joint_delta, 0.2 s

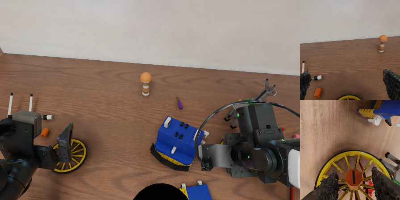R joints 13 72 30 -18 6 -88, 279 -209 71, 52 -1 -86, 85 15 51, 41. L joints 4 0 4 -11 5 5, 235 253 188, 99 -2 -13, -3 -100 -8, 92. Camera -25 2 567, 70 4 -71, 9 -100 3

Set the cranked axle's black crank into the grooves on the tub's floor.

R498514498509498505499
